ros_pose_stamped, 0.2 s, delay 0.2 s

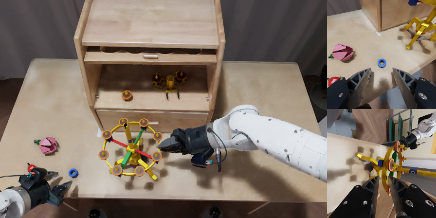R 392 -41 143, 1 81 -59, 2 59 81, 21. L 324 277 55, 56 -32 -76, -49 -87 1, 55. Camera 94 -45 861, 52 -1 -85, -1 -100 0
right_pose: {position: {x: 0.3924, y: -0.0407, z: 0.1431}, orientation: {x: 0.013, y: 0.891, z: 0.455, w: 0.001}}
right_gripper: {position: 0.0212}
left_pose: {position: {x: 0.3240, y: 0.2770, z: 0.0549}, orientation: {x: 0.909, y: -0.234, z: 0.334, w: 0.091}}
left_gripper: {position: 0.0550}

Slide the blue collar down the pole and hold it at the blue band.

right_pose: {position: {x: 0.3926, y: -0.0463, z: 0.1473}, orientation: {x: 0.014, y: 0.890, z: 0.455, w: 0.000}}
right_gripper: {position: 0.0207}
left_pose: {position: {x: 0.3240, y: 0.2771, z: 0.0550}, orientation: {x: 0.909, y: -0.234, z: 0.333, w: 0.091}}
left_gripper: {position: 0.0552}
